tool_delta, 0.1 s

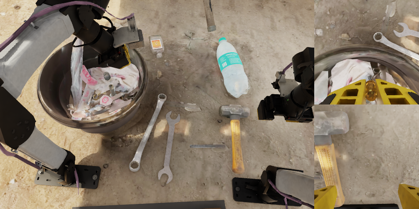R 355 604 282, 0 100 7, 100 1 -8, 68. L -94 511 427, 50 86 11, 17 3 -98, 10. Camera 734, 0 88 48, 100 1 0

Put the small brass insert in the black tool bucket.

R500500500500500500500 L468489512492496509490
